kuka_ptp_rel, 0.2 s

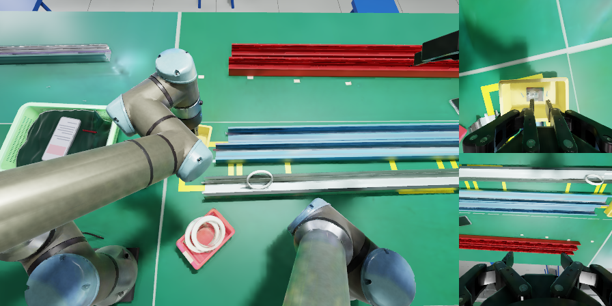R joints 45 -128 110 -96 -71 -42, 375 -387 440, 50 -2 -87, -2 100 -4, 88. L joints 43 -85 124 -128 -91 57, 395 100 88, 0 1 -100, 97 -22 -1, 24. Camera 71 2 747, 38 -2 -93, -2 -100 2

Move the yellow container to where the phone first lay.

L: PTP_REL {A1 3.49, A2 5.92, A3 -7.01, A4 1.02, A5 0.02, A6 1.13}
L: GRIP(24.2)
